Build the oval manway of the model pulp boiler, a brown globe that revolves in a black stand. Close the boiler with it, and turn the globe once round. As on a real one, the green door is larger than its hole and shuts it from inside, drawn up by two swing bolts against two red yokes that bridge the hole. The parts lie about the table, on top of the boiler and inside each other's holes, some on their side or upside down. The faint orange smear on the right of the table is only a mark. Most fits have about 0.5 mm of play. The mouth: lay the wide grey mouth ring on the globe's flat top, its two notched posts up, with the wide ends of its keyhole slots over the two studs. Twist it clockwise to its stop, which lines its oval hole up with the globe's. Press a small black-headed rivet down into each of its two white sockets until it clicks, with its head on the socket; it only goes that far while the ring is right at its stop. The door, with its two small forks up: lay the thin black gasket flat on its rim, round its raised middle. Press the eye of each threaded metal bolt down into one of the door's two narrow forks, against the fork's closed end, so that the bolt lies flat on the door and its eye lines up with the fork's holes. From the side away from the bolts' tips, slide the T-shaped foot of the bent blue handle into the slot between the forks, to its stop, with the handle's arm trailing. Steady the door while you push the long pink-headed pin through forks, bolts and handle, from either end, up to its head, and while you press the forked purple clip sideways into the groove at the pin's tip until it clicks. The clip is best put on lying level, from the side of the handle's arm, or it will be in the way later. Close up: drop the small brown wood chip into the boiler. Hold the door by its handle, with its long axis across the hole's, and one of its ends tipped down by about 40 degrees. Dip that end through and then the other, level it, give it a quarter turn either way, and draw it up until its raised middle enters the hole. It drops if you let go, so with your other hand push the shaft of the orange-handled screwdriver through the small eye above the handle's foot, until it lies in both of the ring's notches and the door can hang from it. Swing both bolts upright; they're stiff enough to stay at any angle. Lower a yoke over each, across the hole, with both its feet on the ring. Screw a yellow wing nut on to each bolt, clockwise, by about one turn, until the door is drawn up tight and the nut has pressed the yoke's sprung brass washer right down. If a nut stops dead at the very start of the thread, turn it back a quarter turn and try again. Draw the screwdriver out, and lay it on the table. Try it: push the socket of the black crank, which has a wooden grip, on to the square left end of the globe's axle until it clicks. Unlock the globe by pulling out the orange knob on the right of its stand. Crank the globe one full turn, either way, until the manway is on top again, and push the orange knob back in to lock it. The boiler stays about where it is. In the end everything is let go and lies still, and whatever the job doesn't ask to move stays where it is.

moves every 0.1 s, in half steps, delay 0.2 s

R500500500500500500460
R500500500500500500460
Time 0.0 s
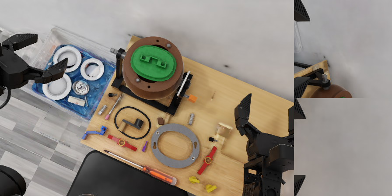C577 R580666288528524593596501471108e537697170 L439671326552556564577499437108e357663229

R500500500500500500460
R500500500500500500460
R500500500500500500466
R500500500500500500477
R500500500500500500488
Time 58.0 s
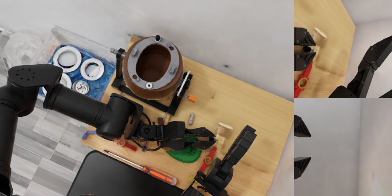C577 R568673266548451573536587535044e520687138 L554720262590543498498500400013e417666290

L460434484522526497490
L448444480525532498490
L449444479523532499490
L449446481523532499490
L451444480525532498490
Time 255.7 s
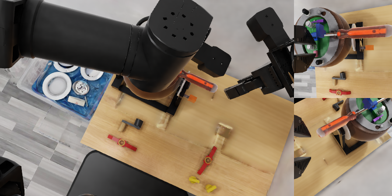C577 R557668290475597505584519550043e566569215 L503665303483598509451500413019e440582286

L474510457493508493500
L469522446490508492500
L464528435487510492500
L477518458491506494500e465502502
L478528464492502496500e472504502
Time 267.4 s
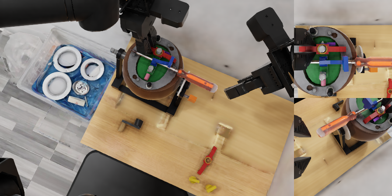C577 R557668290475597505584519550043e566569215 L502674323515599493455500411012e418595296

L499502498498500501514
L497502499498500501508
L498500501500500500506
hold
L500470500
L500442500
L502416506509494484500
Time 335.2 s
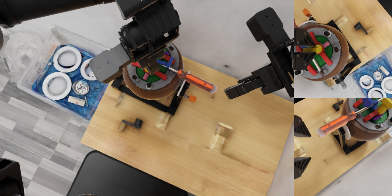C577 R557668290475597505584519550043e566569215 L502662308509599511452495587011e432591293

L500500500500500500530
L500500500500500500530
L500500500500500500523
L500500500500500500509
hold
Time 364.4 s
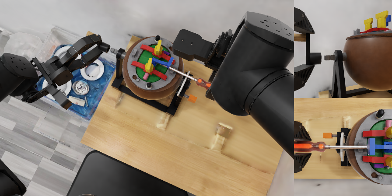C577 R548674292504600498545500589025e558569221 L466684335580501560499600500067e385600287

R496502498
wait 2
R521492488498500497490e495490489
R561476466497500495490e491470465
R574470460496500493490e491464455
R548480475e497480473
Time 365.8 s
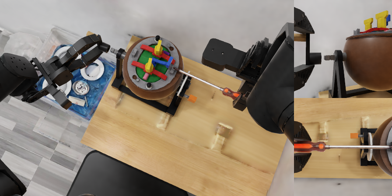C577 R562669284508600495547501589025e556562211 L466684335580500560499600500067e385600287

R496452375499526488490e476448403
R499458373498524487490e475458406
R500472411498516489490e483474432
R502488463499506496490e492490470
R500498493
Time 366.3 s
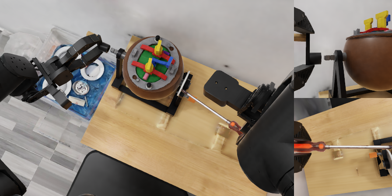C577 R560660258514599491563498577025e553553195 L466684335580500560499600500067e385600287

hold
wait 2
R499510503500498500490e503502505
R500536507499494498490e513510523
R496574512497488499490e526524550
R487608513496484501490e536538572
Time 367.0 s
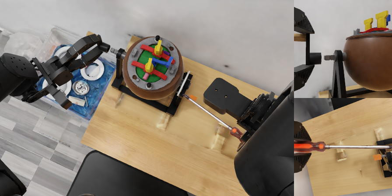C577 R561660256515598491564497577025e552552192 L466684335580500560499600500067e385600287

R478632510495482503490e542554587
R463648503496480505490e545568592
R454652492496480508490e545580592
R441648480495482511490e543588585
R439634474498486511490e536588572
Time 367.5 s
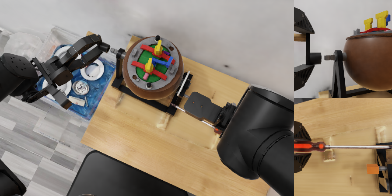C577 R557690261517598495551496586025e561564211 L466684335580500560499600500067e385600287

R438612469498490511490e529580558
R448584470499492510490e521566542
R464552479500494507490e513542523
R485522488e507520510
R493506497
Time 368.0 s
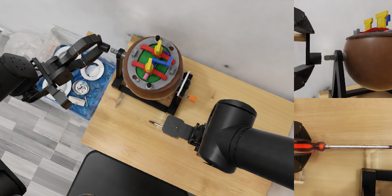C577 R545717256511599497542498591025e568582226 L466684335580500560499600500067e385600287

R496502501
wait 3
R497510499e502510506
R498526501e506524513
R499532498e506530516
R499518496e504518509
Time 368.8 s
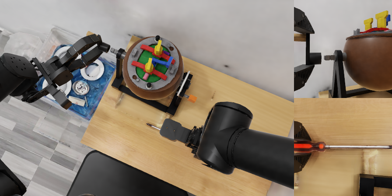C577 R544720255510599497541499591025e569585227 L466684335580500560499600500067e385600287

R501506497
hold
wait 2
R503502501500502500535
R501502502500502500535
R500500500500500500531
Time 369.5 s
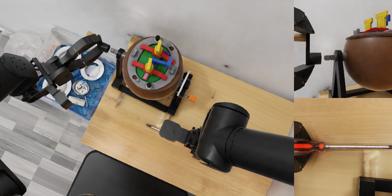C577 R543723255510599497541499591027e570588229 L466684335580500560499600500067e385600287

R501500497500500500515
R501500497498500501505
hold
hold
hold
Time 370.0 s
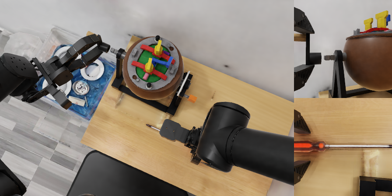C577 R544723255509600496542499591059e570588229 L466684335580500560499600500067e385600287

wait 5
R499492510e494494499
R499474534502504503500e490478492
R498448569507508510500e486458483
R500420594509508513500e483444471
R505396608512506514500e478438464
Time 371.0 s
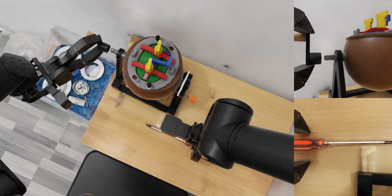C577 R543721257507600495543501590059e570587228 L466684335580500560499600500067e385600287

R504382606513502515500e476438461
R504380592512500514500e476444461
R504396570510500508500e480456467
R502432542508498504500e485472478
R500472517e492488491
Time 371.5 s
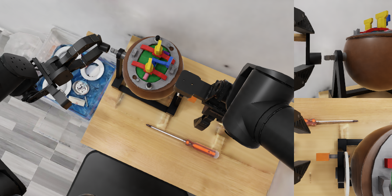C577 R542694281491600503546502589059e565572219 L466684335580500560499600500067e385600287

R504494502
hold
hold
hold
hold
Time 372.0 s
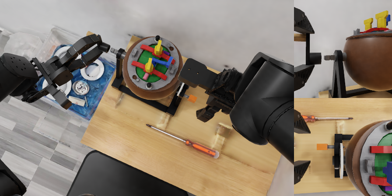C577 R542688285490599505546500589059e563570217 L466684335580500560499600500067e385600287

R482508510e500512514
R452518525e506536537
R440520526e509546542
R458512513e505528525
R486504504
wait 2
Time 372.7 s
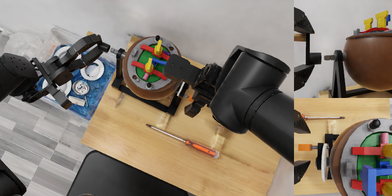C577 R534691289490599505545500589059e564575223 L466684335580500560499600500067e385600287

hold
R498500501500502500460
R498500501500500500460
R498500501500500500460
R497500499500500500467
R497500499500500500479
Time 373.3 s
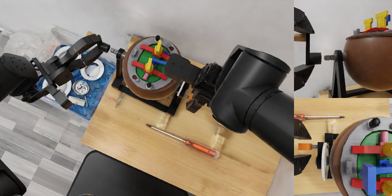C577 R535691289490599505546500589028e564575223 L466684335580500560499600500067e385600287

R500500500500500500487
R500500500500500500487
R500500500500500500487
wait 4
L503500498501498497490
L506500498501494494490
L510500493
L513500491
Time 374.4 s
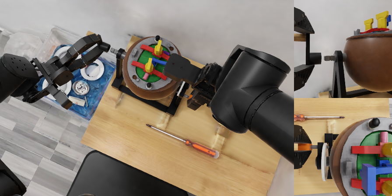C577 R534691289490599505546500589014e564575223 L467684336580500560500600501067e385600287

L511500495
L508502494e489508495
L510502493e488508496
L509500496
L507500496
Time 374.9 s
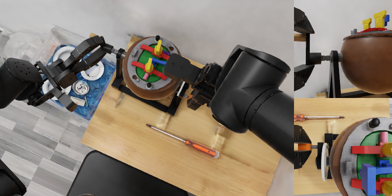C577 R534691289490599505546500589014e564575223 L469684334578498562501600501067e383603287

hold
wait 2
L508500494
L514500493
L516500492
L510500493
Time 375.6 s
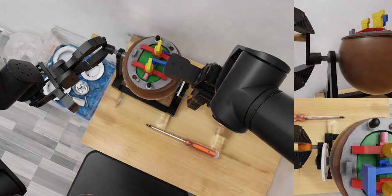C577 R534691289490599505546500589014e564575223 L471684334578498562501600501067e383604287

L508500494
L512500492
L514500493
L513500494
L508500494
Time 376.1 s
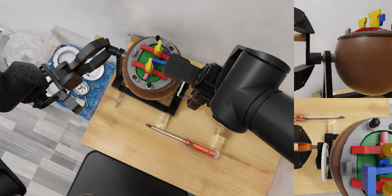C577 R534691289490599505546500589014e564575223 L473684333578498562501600501067e383604288

L505500497
L505500497
L505500497
L505500497
L505500497
L505500497
L505500497
L505500497
L505500497
L505500497
L505500497
L505500497
L505500497498502501514
L505500497498502501509
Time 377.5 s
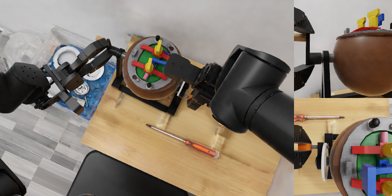C577 R534691289490599505546500589014e564575223 L474684332578498562501600502067e384605288

L505500497500502500507
hold
L482502510
L466500518
L461500521
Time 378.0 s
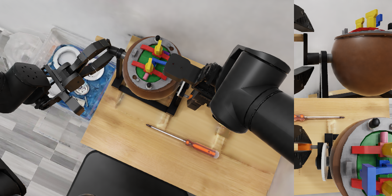C577 R534691289490599505546500589014e564575223 L474684331579498561502600501074e384604288

L474500515
L488478511499514503500
L497454507499530506500
L493464514503518505500
L492488513
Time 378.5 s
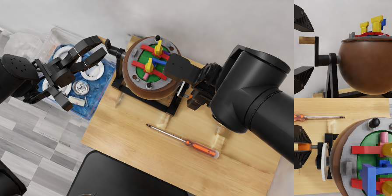C577 R534691289490599505546500589014e564575223 L469681333583499555501600499074e383600286

L496502501
hold
L498500501500500500460
L500500500500500500460
L500500500500500500460
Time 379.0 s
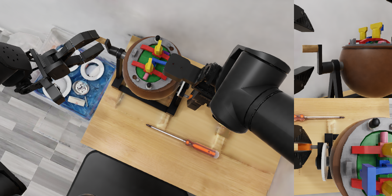C577 R534691289490599505546500589014e564575223 L468678335586500551500600500071e385595285

L498500501500500500460
L498500501500500500463
L498500501500500500474
L498502501500500500485
L498502501500500500485
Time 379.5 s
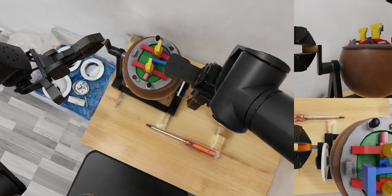C577 R534691289490599505546500589014e564575223 L468678335586500551500600500016e385595285

L499502503500500500485
hold
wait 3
R505500497e498496497
R519500489e498488489
R525500488e498486487
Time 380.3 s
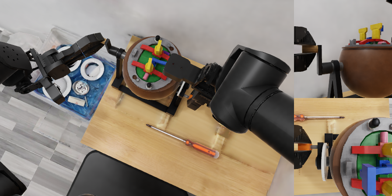C577 R534691289490599505546500589014e564575223 L468678335586499551500600500016e385596285

R518500490e500492493
R508500494
R505500497
R503500498
R503500498
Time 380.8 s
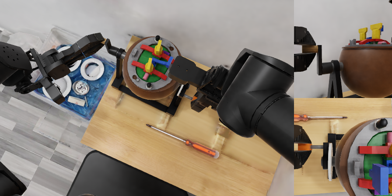C577 R537691288490599505546500589014e564573221 L468678335586499551500600500016e385596285

R503500498
R503500498
R503500498
R503500498
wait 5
L506502513
L512504525
L516510530
L515516529
L512520525
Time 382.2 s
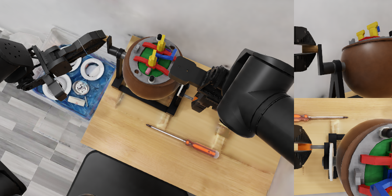C577 R537691288490599505546500589014e564573221 L469678337586499551500600500016e385597286

L511524524
L510530518
L507532514
L504534509
L503534505
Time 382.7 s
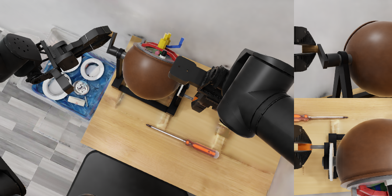C577 R537691288490599505546500589014e564573221 L473685344586500551500600500016e387604290

L500534500
L498534497
L496530491
L494528487
L492524484
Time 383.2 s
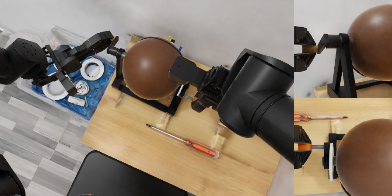C577 R537691288490599505546500589014e564573221 L473694344586500551500600500016e389611293

L490522482
L487518477
L487518473
L483514468
L482508466
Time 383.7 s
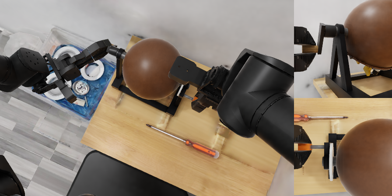C577 R537691288490599505546500589014e564573221 L471699340586499551500600501016e389615293

L482502466
L483496468e471494481
L483490468e467490479
L484484470
L485478474
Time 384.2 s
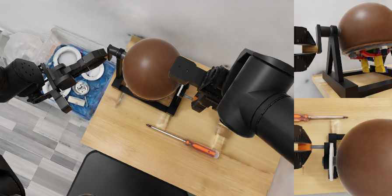C577 R537691288490599505546500589014e564573221 L467700332586499551500600501016e384615291

L486474476
L489470481
L490468485e485468481
L493464490e484468480
L497460495
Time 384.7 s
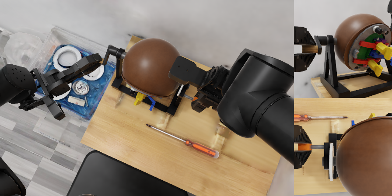C577 R537691288490599505546500589014e564573221 L464694326586500551500600500016e382609288

L501460502
L504458507
L507456514
L511454519
L515458526e498476487
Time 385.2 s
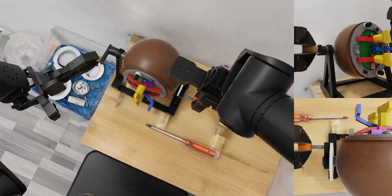C577 R537691287490599505546500589014e564573221 L463687325586502551499600499016e381601285

L517460529e498482489
L517466532
L516472530
L515480526
L508488516
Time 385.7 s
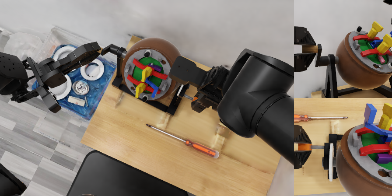C577 R537691287490599505546500589015e564573221 L465681329586501551500600499016e381597283

L506494513
L506496513
L507496514
L507498514
L507500514
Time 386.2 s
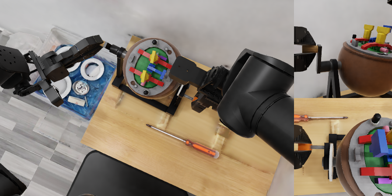C577 R537691287490599505546500589015e564573221 L468678334586499551501600500016e382597283

L505500511
L502502503
hold
hold
hold
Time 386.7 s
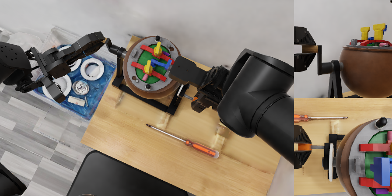C577 R537691287490599505546500589015e564573221 L469678336586499551501600501016e382598284

L502502503
L503502508
L503502505
hold
hold
